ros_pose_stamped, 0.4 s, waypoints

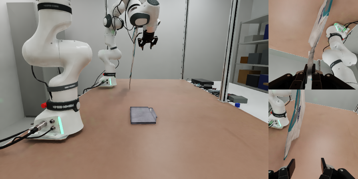R 378 7 402, -5 76 -65, 98 18 13, 60. L 297 321 603, -24 56 -80, -91 -41 -2, 12. Camera 331 -1159 340, -4 98 -21, 100 4 0
right_pose: {position: {x: 0.3783, y: 0.0074, z: 0.4018}, orientation: {x: -0.563, y: -0.713, z: -0.309, w: 0.281}}
right_gripper: {position: 0.0603}
left_pose: {position: {x: 0.2969, y: 0.3209, z: 0.6028}, orientation: {x: -0.798, y: 0.511, z: 0.264, w: 0.180}}
left_gripper: {position: 0.0118}

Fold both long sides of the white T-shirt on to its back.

right_pose: {position: {x: 0.3829, y: 0.0062, z: 0.4003}, orientation: {x: -0.560, y: -0.715, z: -0.314, w: 0.275}}
right_gripper: {position: 0.0598}
left_pose: {position: {x: 0.2941, y: 0.3223, z: 0.6098}, orientation: {x: -0.796, y: 0.516, z: 0.265, w: 0.173}}
left_gripper: {position: 0.0001}
